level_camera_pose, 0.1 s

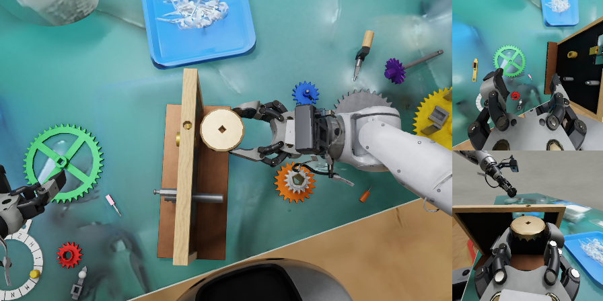R 14 738 166, -99 -13 3, 3 -1 100, 63. L -296 714 85, 17 76 63, 97 -25 3, 85. Camera 946, 0 98 18, 100 0 0
R503685292401487503503499600063 L426679271517576563597475503085

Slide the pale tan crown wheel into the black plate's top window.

R503685291401487503503499600023 L426679271518576563597475503086
